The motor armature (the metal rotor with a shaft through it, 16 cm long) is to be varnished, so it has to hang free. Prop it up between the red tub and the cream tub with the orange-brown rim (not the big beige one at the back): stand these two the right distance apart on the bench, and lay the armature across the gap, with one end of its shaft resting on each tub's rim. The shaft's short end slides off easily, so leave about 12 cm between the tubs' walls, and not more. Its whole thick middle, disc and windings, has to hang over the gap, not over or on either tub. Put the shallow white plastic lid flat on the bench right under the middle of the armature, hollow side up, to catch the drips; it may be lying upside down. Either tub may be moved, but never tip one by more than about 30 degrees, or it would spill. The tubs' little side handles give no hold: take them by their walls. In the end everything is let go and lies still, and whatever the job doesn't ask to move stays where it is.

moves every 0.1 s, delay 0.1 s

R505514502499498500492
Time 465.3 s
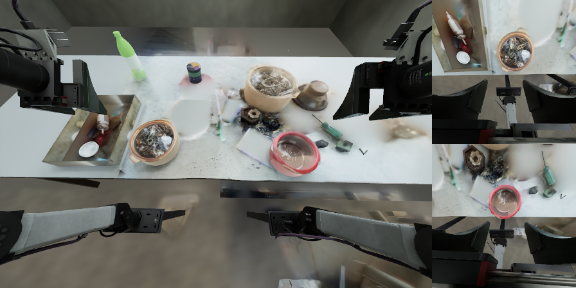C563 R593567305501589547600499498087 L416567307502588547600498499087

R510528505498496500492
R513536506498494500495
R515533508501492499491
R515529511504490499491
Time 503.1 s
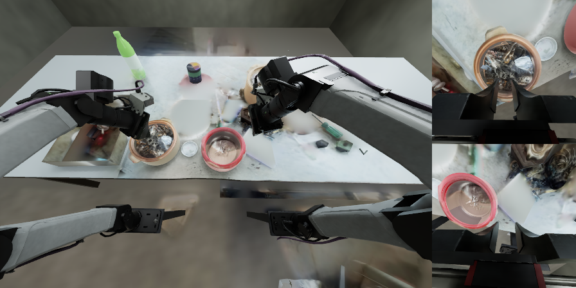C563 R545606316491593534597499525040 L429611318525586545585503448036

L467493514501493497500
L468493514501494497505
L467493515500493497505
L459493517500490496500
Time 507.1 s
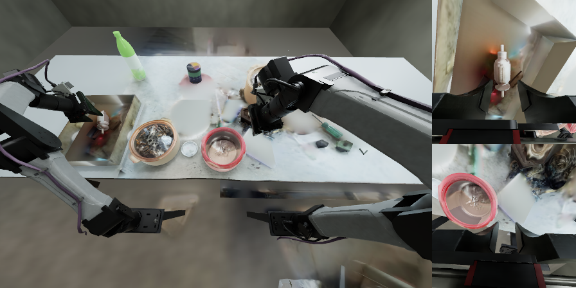C563 R545606316491593534597499525040 L350627349503585553589473537061

L492499499501498502500
L493499498
L493498498
L494498499
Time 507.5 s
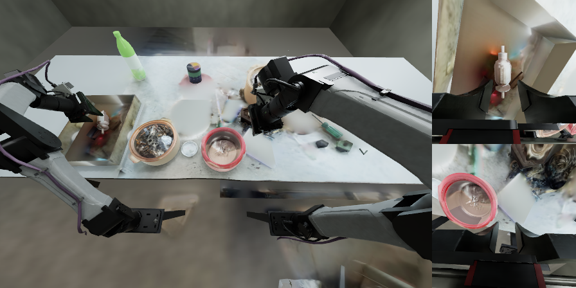C563 R545606316491593534597499525040 L350628349503584554589474537061

L494498499
L494497499
L494498499
L494498498
L494498498
L494497499
L494497499
L494497499
L494497498
L494497498
L494497499
L494497499
L494497499
L494497499
L494497499
L494497499
L495497499
L495497499
L496497499
L496497500
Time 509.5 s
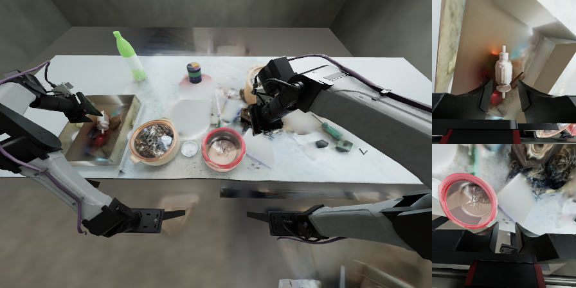C563 R545606316491593534597499525040 L349628349502585553589474538061

L497497500
L497497500
L499506502
L500513503
L501519503
L503516501
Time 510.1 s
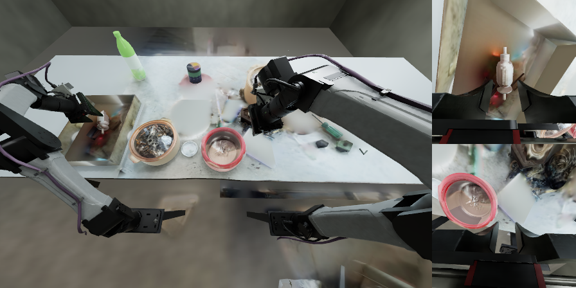C563 R545606316491593534597499525040 L349630349501584554589475538061

L503513503
L504512503
L505513503
L505513502
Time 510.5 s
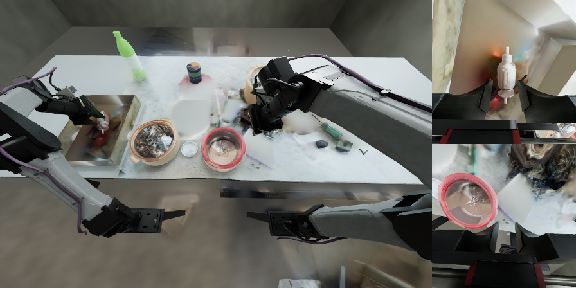C563 R545606316491593534597499525040 L348633349501584554589475538061

L505511502
L505512503
L506512502
L506510502
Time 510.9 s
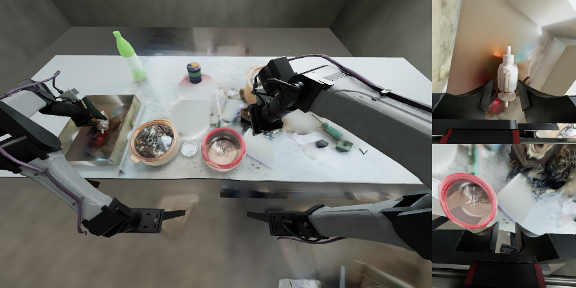C563 R545606316491593534597499525040 L349636349500584554589474539061

L506508501
L505506501499500501460
L505506501499501501460
L504506500498501501460
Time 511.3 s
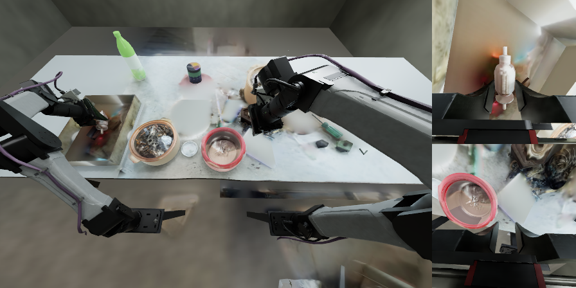C563 R545606316491593534597499525040 L349637350501583555589474539047

L504506499498501500460
L504505499498501500460
L504505499
L504505499
L504505499
L504505499
L504505499
L504505499
L504505499
L504505499
L506481496499507502490
L508458493500514504490
